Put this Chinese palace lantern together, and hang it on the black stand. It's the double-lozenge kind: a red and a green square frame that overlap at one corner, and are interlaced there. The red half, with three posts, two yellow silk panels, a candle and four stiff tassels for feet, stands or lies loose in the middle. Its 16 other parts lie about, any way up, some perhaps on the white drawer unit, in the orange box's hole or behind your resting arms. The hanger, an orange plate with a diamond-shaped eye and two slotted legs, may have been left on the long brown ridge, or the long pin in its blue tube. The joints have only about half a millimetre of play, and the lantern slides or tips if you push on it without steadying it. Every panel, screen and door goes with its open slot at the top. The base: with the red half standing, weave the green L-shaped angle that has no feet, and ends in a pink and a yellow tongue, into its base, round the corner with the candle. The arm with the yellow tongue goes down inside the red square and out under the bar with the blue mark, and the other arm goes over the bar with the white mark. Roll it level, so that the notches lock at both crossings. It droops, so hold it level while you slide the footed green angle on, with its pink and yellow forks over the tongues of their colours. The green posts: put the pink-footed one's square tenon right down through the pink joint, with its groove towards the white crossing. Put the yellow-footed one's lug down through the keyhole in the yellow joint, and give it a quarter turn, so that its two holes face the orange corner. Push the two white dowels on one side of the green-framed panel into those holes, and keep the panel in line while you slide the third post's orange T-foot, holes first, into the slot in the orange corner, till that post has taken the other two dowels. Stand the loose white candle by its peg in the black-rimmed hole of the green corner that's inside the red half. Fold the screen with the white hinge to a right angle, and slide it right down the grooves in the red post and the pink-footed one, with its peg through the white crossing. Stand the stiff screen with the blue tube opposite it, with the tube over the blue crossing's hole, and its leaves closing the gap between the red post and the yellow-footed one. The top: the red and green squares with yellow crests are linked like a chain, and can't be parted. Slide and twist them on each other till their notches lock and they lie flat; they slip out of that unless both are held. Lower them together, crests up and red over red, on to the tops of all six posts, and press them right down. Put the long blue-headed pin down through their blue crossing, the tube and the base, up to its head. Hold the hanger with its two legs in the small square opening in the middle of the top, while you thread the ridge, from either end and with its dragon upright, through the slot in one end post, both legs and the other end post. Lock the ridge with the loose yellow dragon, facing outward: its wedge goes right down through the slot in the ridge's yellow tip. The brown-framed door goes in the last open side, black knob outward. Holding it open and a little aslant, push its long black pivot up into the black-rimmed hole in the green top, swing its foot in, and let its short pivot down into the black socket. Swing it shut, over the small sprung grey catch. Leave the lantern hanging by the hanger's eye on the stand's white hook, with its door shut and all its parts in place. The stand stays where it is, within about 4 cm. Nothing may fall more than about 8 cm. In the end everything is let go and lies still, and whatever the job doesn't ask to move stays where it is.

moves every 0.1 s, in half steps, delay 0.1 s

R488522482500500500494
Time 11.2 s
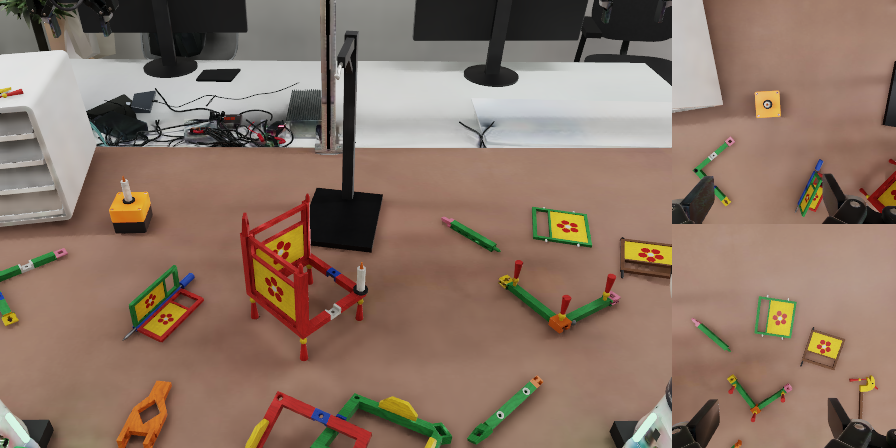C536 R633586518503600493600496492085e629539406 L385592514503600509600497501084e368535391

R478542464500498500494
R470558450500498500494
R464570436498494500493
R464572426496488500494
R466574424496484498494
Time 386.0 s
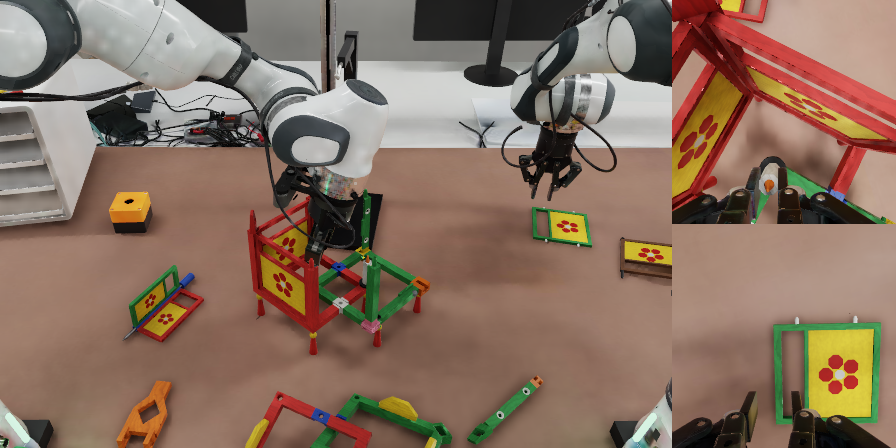C536 R618688530500600501597501476028e611557430 L489676455473596504523503597014e407555412

L504502502
L504502502
L504502502
hold
hold
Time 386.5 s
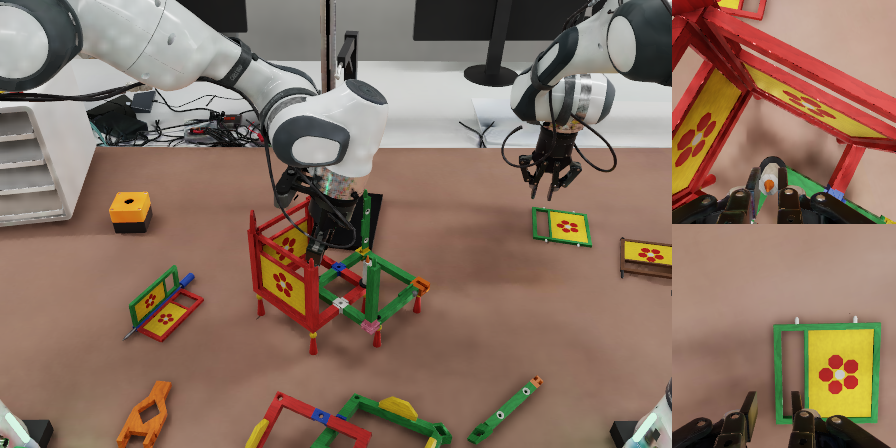C536 R618688530500600501597501476028e611557430 L490677456474596504523503597014e407555412

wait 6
L496504498
L496508498
L496512498
L494514498
L496514498
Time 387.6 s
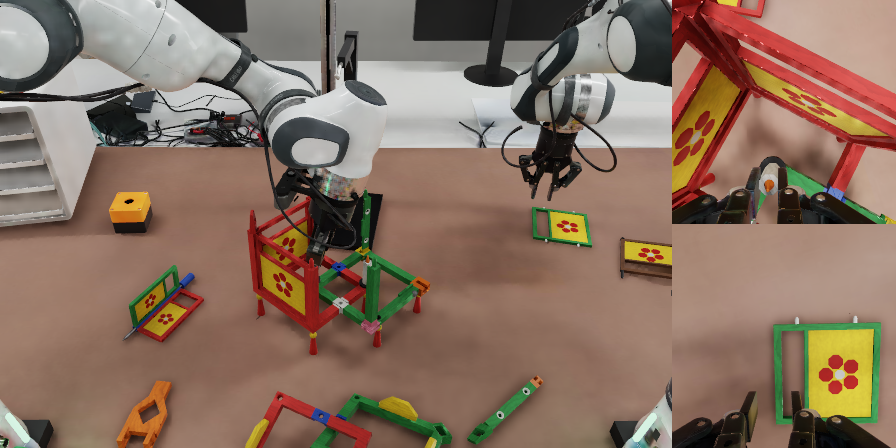C536 R618688530500600501597501476028e611557430 L490677455474597504523503597014e407555412

L496516500e510502492
L498514500e510502490
L498510498
L498506498
L496504498
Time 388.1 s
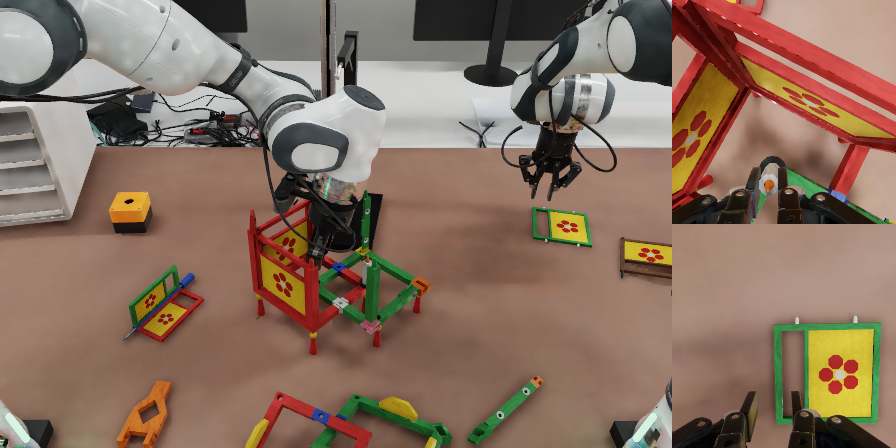C536 R618688530500600501597501476028e611557430 L490679455474597504523502597014e409556411

L496502500
L496502500
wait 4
L498500498502500502514
L498500498502500502512
L498500500502500502512
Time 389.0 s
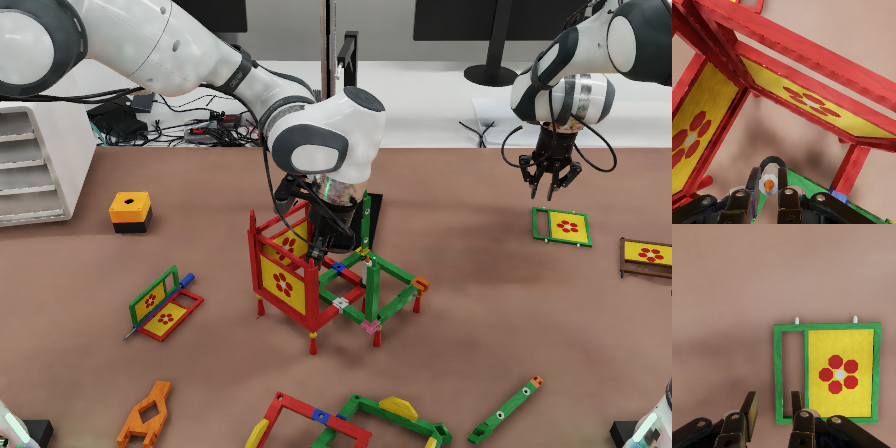C536 R618688530500600501597501476028e611557430 L489680455474597504523502597018e409556410

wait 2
L500496502
L500496502
L500496502
L500496504
L500496504
L500496504
L500496504
L500496504
L500498504
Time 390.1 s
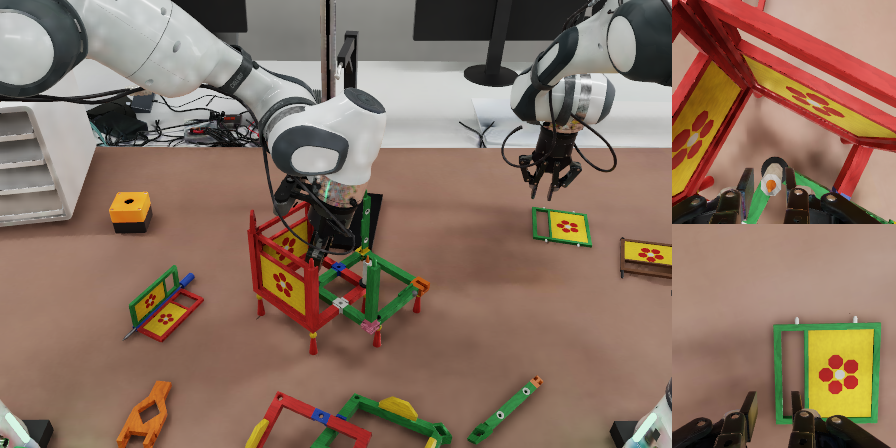C536 R618688530500600501597501476028e611557430 L489680455474597504523502597026e409556410

L498498504
hold
hold
hold
hold
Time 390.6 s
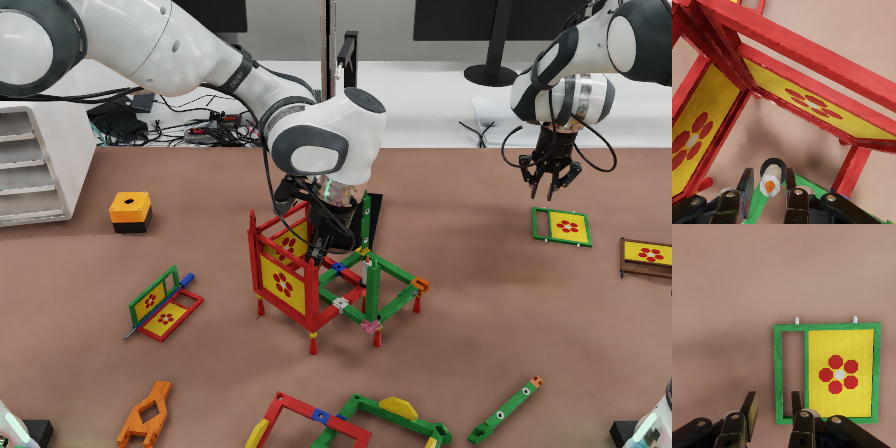C536 R618688530500600501597501476028e611557430 L489679455474596504523502597026e409555410

hold
L508474498
L516448498
L522424496
L526410492
L520434488
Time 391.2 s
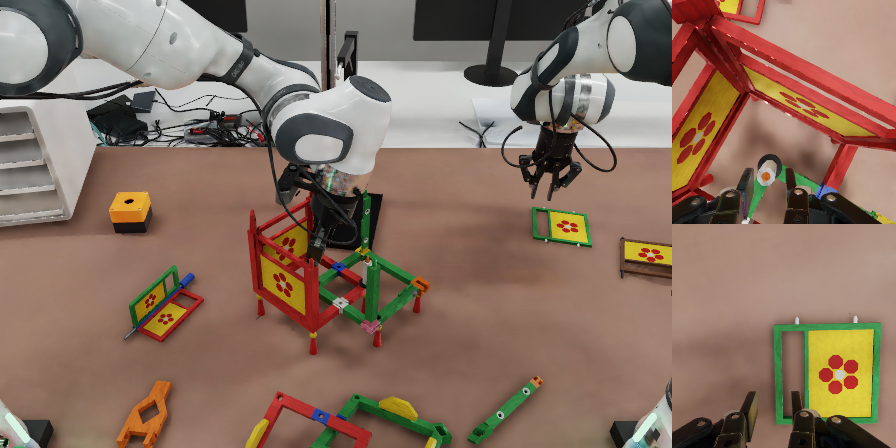C536 R618688530500600501597501476028e611557430 L490673456473596506523500597026e408554409

L514464484494500496500
L510492484492500496500
L506508482490500496500
L506512482490500498500
L506512482490500498500
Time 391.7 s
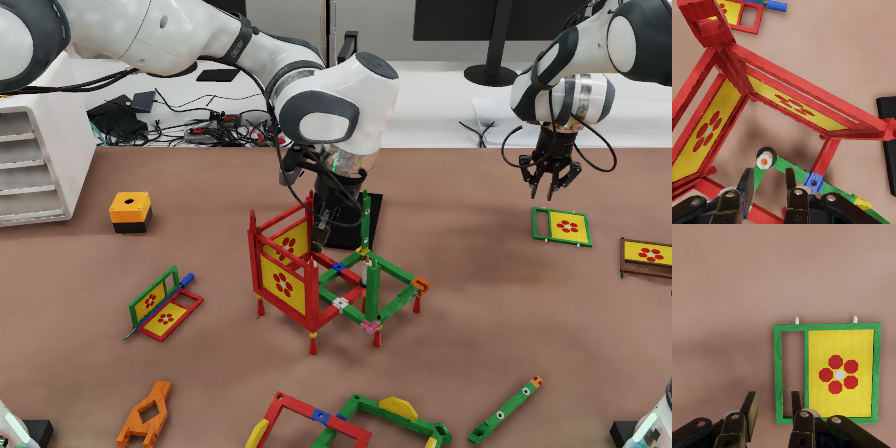C536 R618688530500600501597501476028e611557430 L492665457473596509523498597026e407552407

L506512482490500498500
L504510486492500498500
L504508494494500498500
hold
hold
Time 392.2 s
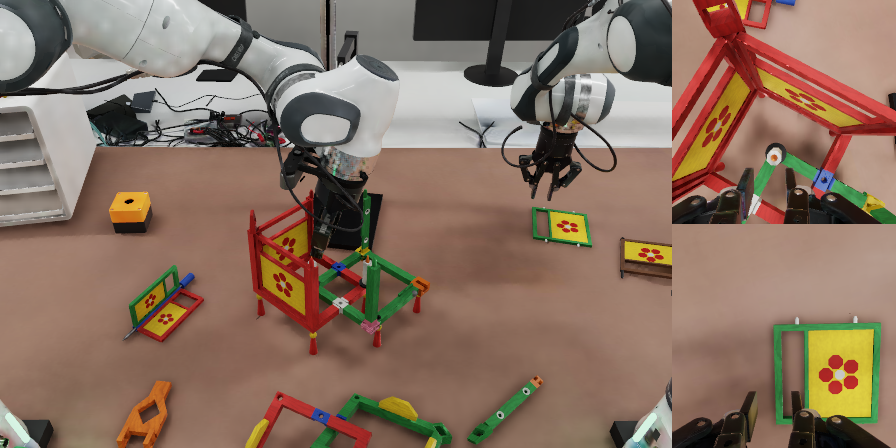C536 R618688530500600501597501476028e611557430 L492666454473596505522501597026e407553407

L502498504
L504498502
L504498502
L504498500
L504498502
L504498502
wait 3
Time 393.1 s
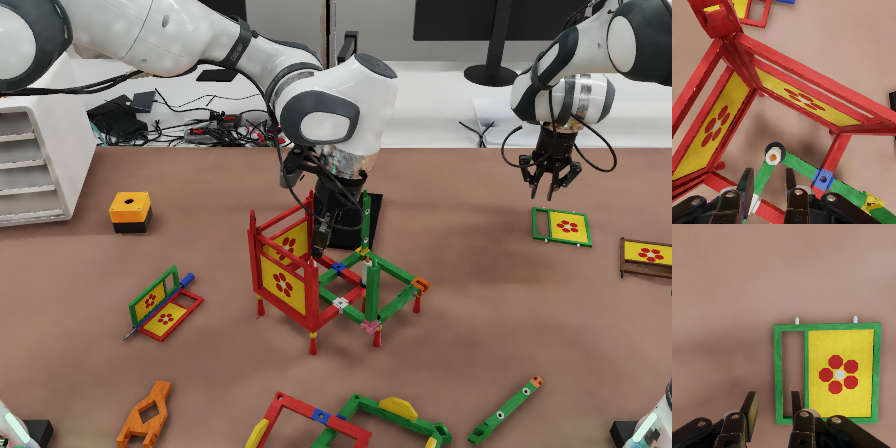C536 R618688530500600501597501476028e611557430 L493666455474596504523502597026e407553407

hold
R500520500
R500540500
R502558502
R502568504
R502556504
R500548506
R498538508500498502500
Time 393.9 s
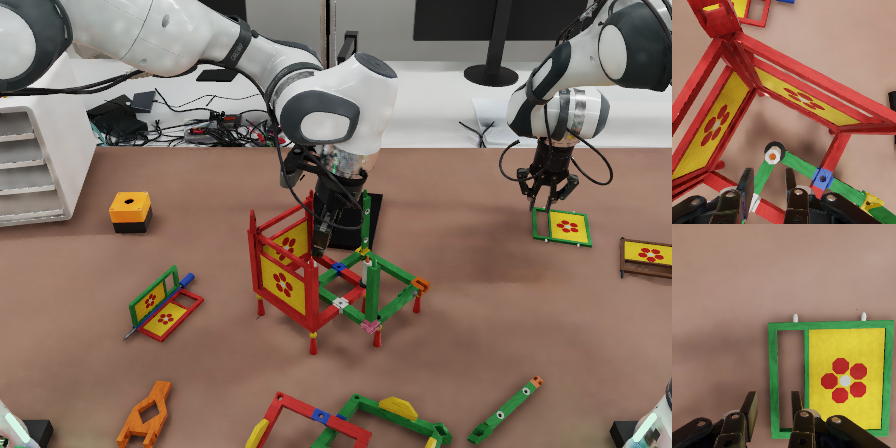C536 R619697529501600500597499475028e610561434 L493666455474596504523502597026e407553407

R496530510
R496526510
R496524510
R498524508
R498524508
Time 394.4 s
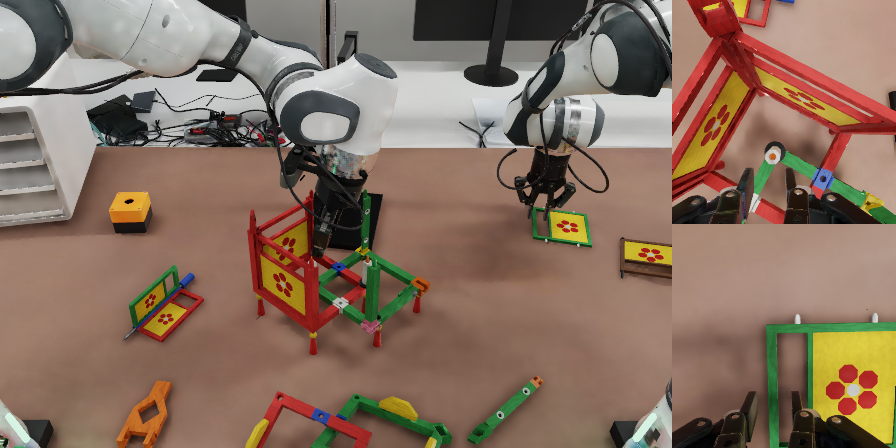C536 R619702529501600499597498476028e610564436 L493666455474596504523502597026e407553407

R498524506
R498520506
R498514506
R498508508
R498504508
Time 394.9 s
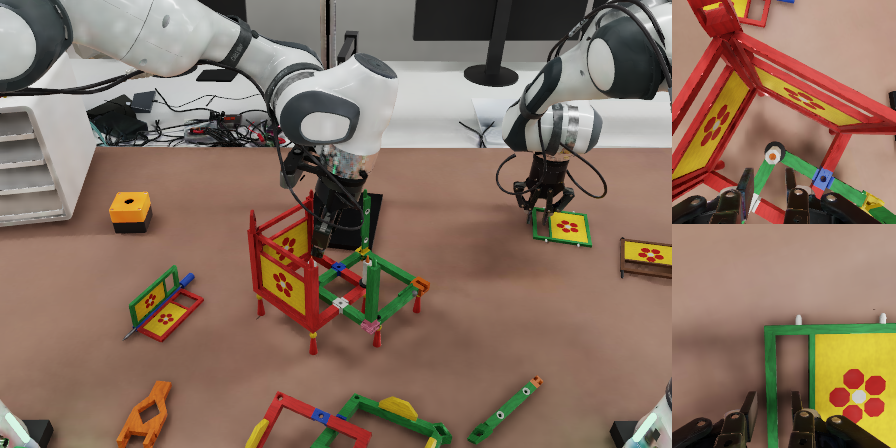C536 R619705529501600499597498476028e610566437 L493666455474596504523502597026e407553408

R496502508
R498504504
R500504502
hold
hold
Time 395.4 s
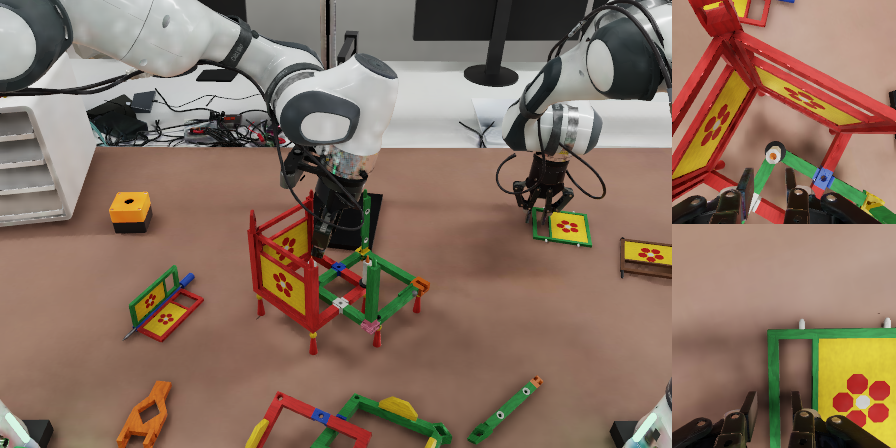C536 R618705530500600500597500476028e609566438 L493666455474596504523502597026e407553407

hold
hold
R498498500500500500472
R498498500500500500472
R498498500500500500473
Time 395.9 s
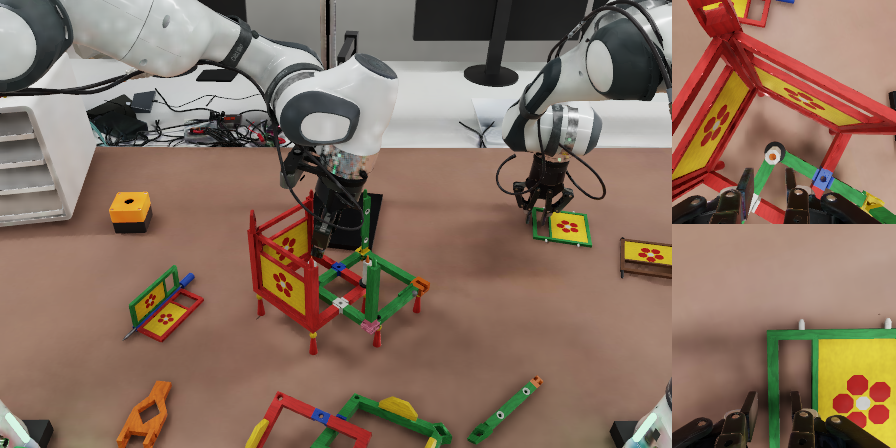C536 R618706530500600500597500476020e609567438 L493666455474596504523502597026e407553407

R500498500500500500487
R500500498500500500492
R500500498500500500492
R500500498500500500492
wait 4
R500480498
R500460498
R500440498
R502422496
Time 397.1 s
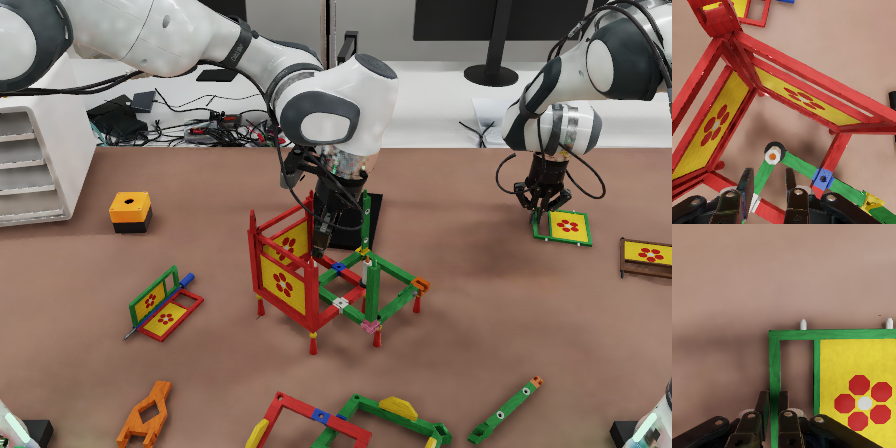C536 R618704531500600500597500476008e610566438 L493666455474596504523502597026e407553407

R502432492
R504450486
R504472482
R506486478496500496492
R506492478494498494492
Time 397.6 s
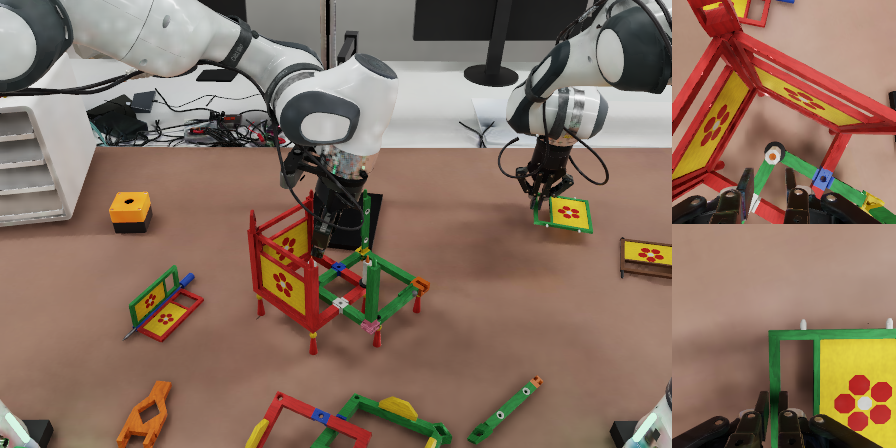C536 R617696533497600502597503476008e611562435 L493666455474596504523502597026e407553407

R506492478496498494492
R506490480496500496492
R504490486
R502490490
R502492494
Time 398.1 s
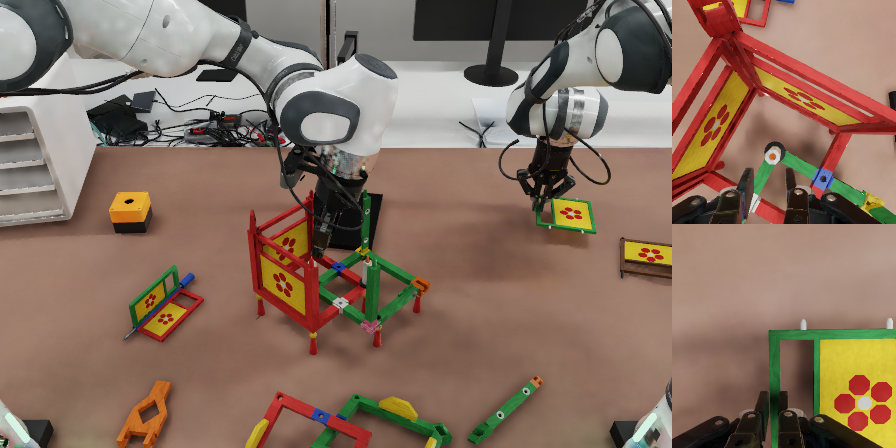C536 R618696531499600500597501477008e610562434 L493666455474596504523502597026e407553407

R500496498
hold
hold
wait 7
R492494498496492512492
R486486494492486526492
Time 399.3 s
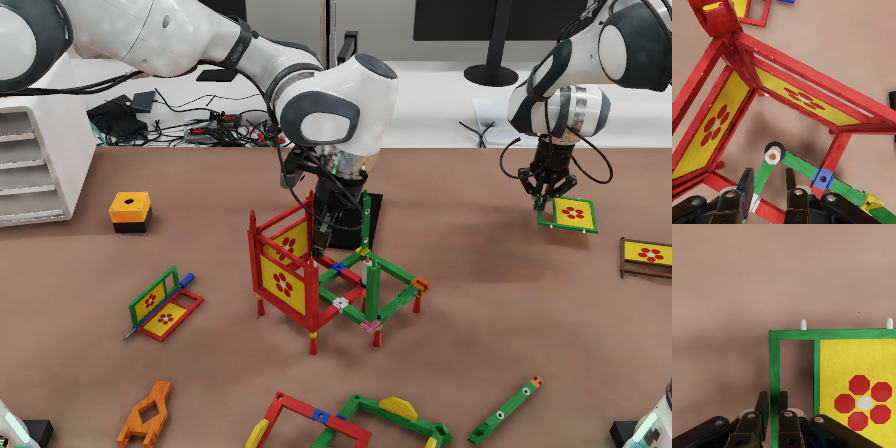C536 R618695530499600500597501476008e611561433 L493666455474596504522502597026e407553407

R472474484490480538492
R462460482490478548492
R448448476490476550492
R434442468492476550492
R422444462494478548492
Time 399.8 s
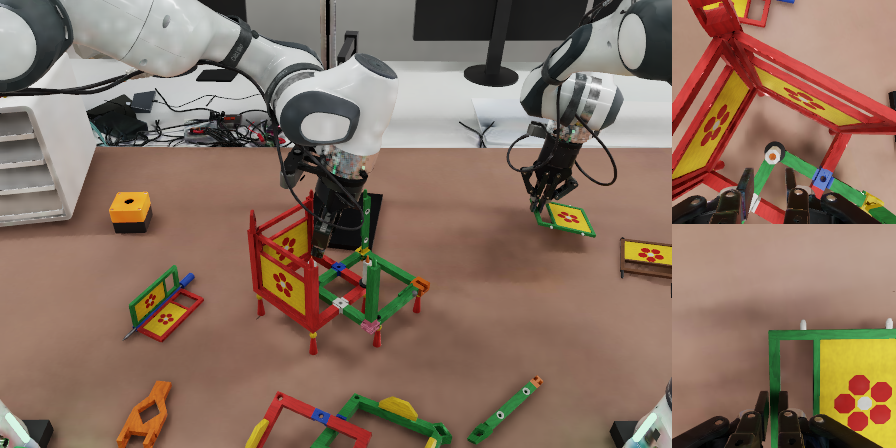C536 R614692524481598490597518486008e617559433 L493666455474596504522502597026e407553407

R416446458494480546492
R430456464496484538492
R432458458496484536492
R430458454496484536492
R430460452498486536492
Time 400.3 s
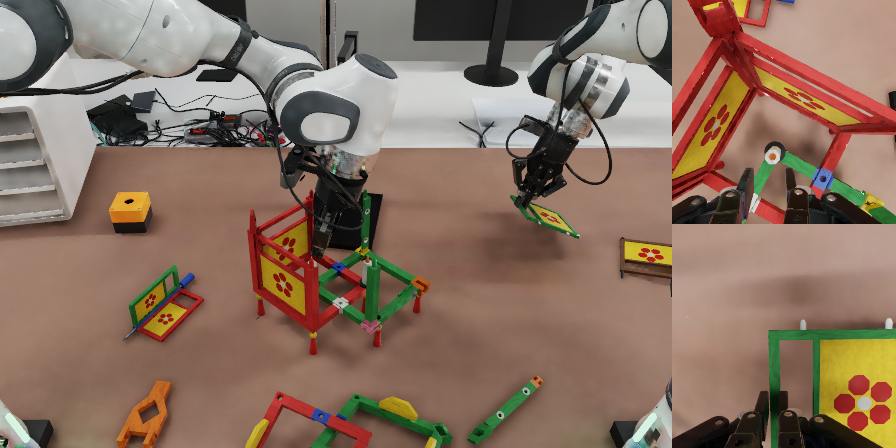C536 R601684516462590480592538495008e621556431 L493666455474596504522502597026e407553407

R428458450498488536492
R426454448498488536492
R426452446496488536492
R424452446498488536492
R422452446498488536492
